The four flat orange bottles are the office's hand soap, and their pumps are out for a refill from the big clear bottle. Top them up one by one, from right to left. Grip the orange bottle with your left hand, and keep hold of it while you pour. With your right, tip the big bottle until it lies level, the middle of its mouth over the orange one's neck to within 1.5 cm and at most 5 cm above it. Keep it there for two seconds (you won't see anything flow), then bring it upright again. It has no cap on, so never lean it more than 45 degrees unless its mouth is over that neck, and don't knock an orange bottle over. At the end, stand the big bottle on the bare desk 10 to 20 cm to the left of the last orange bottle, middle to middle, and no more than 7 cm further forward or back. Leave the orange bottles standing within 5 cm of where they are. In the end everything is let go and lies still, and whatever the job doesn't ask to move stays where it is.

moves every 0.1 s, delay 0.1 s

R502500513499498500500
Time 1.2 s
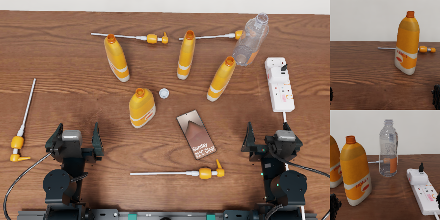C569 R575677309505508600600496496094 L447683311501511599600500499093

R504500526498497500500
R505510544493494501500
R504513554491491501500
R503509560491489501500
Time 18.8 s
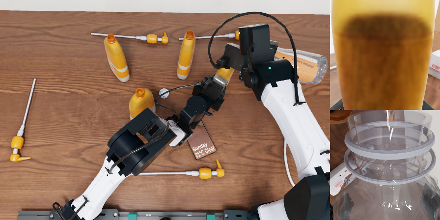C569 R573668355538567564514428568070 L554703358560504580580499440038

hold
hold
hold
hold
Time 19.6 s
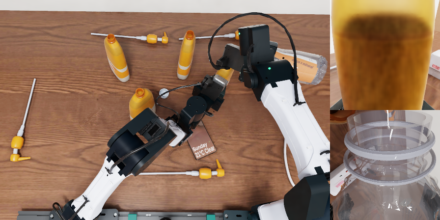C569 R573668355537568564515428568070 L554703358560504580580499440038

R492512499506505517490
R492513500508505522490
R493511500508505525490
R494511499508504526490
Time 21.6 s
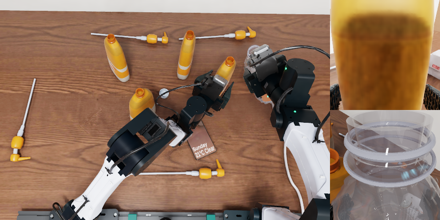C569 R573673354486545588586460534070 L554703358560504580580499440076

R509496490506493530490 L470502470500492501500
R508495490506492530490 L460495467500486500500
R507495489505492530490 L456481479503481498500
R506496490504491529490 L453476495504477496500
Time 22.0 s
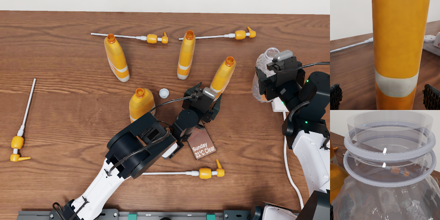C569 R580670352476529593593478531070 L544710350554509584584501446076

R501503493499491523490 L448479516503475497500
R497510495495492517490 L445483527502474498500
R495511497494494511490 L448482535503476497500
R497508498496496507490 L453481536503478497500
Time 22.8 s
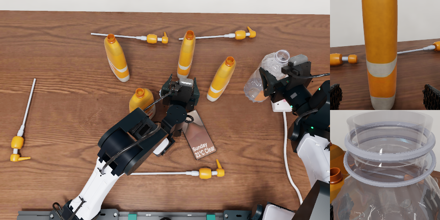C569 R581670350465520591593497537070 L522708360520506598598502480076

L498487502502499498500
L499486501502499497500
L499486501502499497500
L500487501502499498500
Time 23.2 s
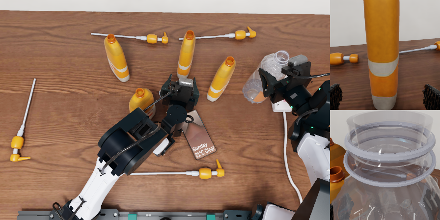C569 R580670349463520591593499538070 L522708360519506598598503481076

L500488501
L500492501
L500496500
L500499500
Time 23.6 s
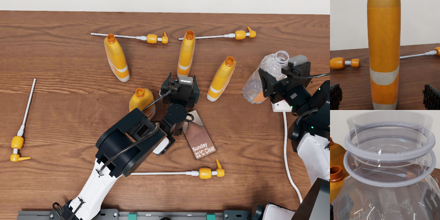C569 R580670349463521591593499538070 L522705361519504598598501481076

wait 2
R501497515500495500490 L504500508500496499500
R501496529500489500490 L508500516500492499500
R498492544502482499490 L508501527500493499500
R493486549504477498490 L505511532499495501500
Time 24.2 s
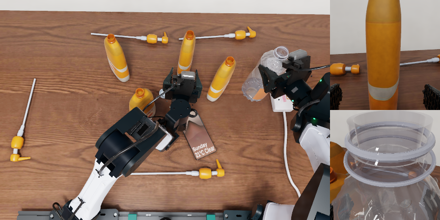C569 R582672356459523588591503542070 L524700365514502599599500486076

R485485548505473497490 L503524533497498503500
R478485544506471497490 L499531535496499504500
R468487538507470497490 L500529529496500504500
R461487534508469498490 L503526522496502503500
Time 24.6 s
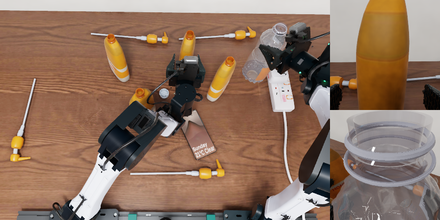C569 R582672373441525577580505560070 L524698376509501600600498491076

R451489528508468498490 L505526511496503503500
R447490524508468498490 L505527504496503503500
R441492519509469499490 L504530501496503503500
R437492516512469499490 L503531500496503503500
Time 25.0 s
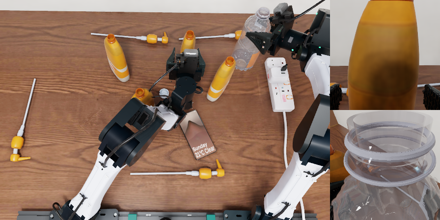C569 R571673385423527557561507579070 L525697380509500600600498491076

R439493510511471500490 L503530500496503503500
R442494506511473501490 L503529500496503503500
R461492502512481501490 L502524500497502502500
R477490499513488502490 L501513500
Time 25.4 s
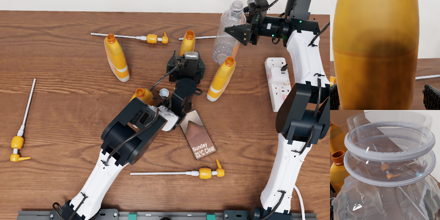C569 R554675391411527536539507592070 L525703380510503599599500490076

R487488495509492503490 L500503500
R492488495506494503490 L500498500
R493490494504495503490
R493490495504495503490
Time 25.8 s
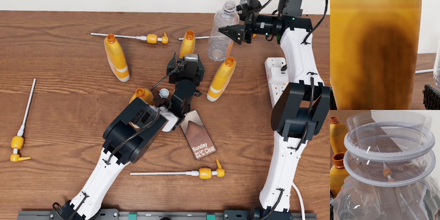C569 R550674391409526533534500594070 L525705380511504599599501489076

R494491496503496503490
R495493497502497502490
R496495498
R497497500
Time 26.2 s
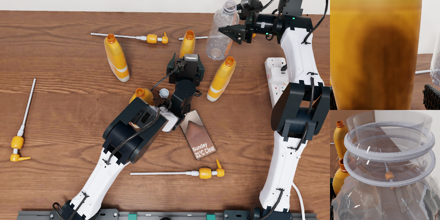C569 R550672390408523531531499595070 L525705380511504599599500489076

hold
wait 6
R501502500
R501502500
R500502500
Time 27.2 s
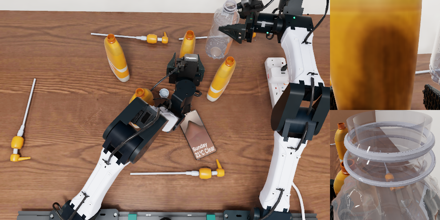C569 R549671390407522531531498595070 L525705380511504599599500489076

R496503499502501494490 L500500500500500501460
R492504499504502488490 L500500500500500501460
R487503499509503482490 L500500500500500500460
R483500500514503477490 L500499500500500500460
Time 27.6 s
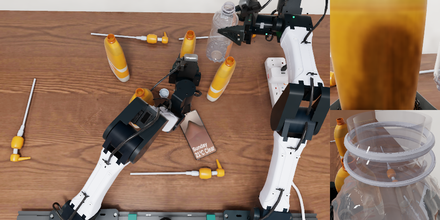C569 R548674389409527531532499595070 L525705380511504599599500489040

R482495497515503475490 L500500500500500501461
R483489494515503474490 L500500500500500500461
R485484493516503474490 L500499500500500500461
R488484493516503473490
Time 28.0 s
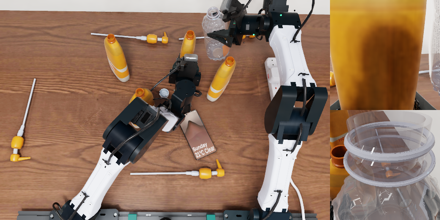C569 R541677389417544535530483594070 L525705380511504599599500489040

R491487494515503474490
R493489495514503475490
R499491496513503476490
R503492497513502477490
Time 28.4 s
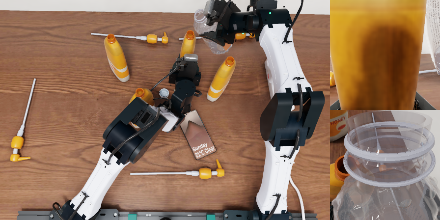C569 R536675388428557541524466591070 L525705380511504599599500489040

R508493499513502478490
R511494500513502478490
R512494500513501478490
R512494501514500478490
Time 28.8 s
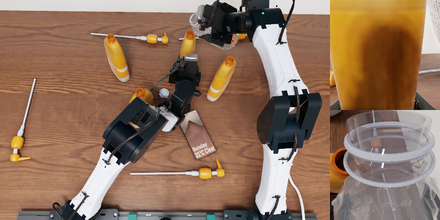C569 R535677388440565546516454587070 L525705380511504599599500489040

R512491501515500477490
R512488502516500476490
R512482503517499474490
R513478504518499474490
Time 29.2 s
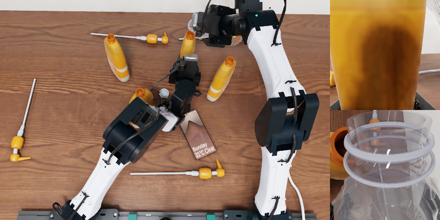C569 R536680389451572550505445583070 L525705380511504599599500489040

R514475504519498473490
R514473504519498472490
R514473503518498473490
R514472503517499475490
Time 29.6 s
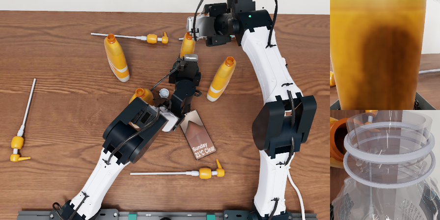C569 R537678390465574557487436576070 L525705380511504599599500489040

R514473503516500478490
R514473502515500478490
R513472501515500478490
R513473500514500480490
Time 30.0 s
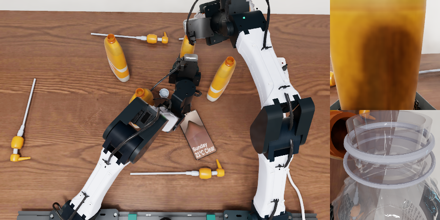C569 R537675391474573563472432568070 L525705380511504599599500489040

R513474500511501485490
R513476499509502490490
R513478499508503492490
R512478498507503494490
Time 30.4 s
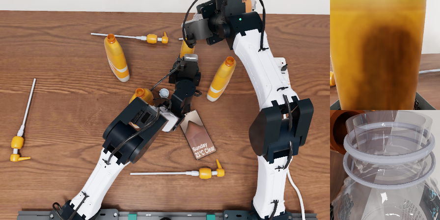C569 R537674392479572566464431563070 L525705380511504599599500489040

R512478498507504494490
R511478498507504495490
R510479499506503495490
R507486499504502497490
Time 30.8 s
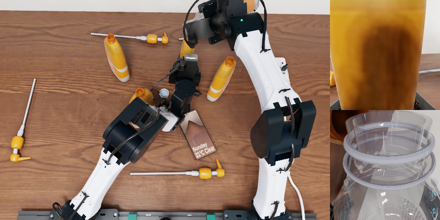C569 R538671391482570569463430561070 L525705380511504599599500489040

R504495500502501498490
R502502500
R501506500
R500504500
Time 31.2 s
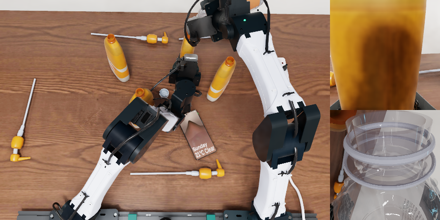C569 R540668391485568572462429559070 L525705380511504599599500489040

R499502501
hold
hold
hold
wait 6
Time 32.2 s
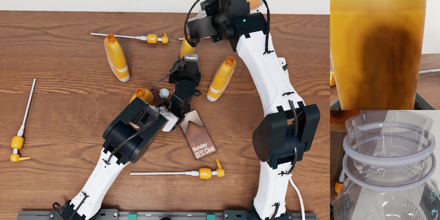C569 R540668391485568571462429560070 L525705380511504599599500489039

hold
hold
hold
hold
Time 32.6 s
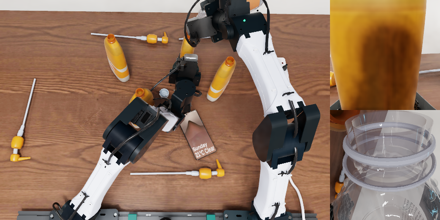C569 R540668391485568571462429560070 L525705380511504599599500489039

hold
hold
hold
R500502500
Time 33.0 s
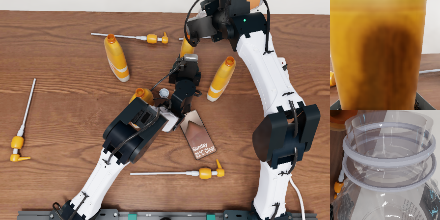C569 R540668391485568572462429559070 L525705380511504599599500489039

R500503500
R500503500
R500503500
R500503500
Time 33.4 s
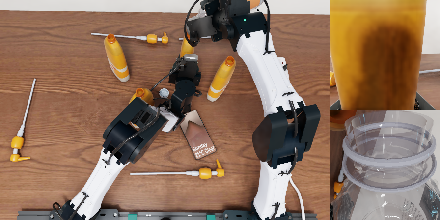C569 R540667391485568572462429559070 L525705380511504599599500489039

R500503500
R500503500
R500503500
R500502500
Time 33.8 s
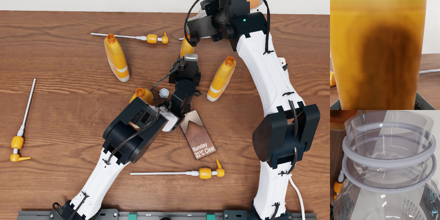C569 R540668391485568572462429559070 L525705380511504599599500489039

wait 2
R499505498497503504490
R498509496494505509490
R497512495491506516490
R496514493488506520490
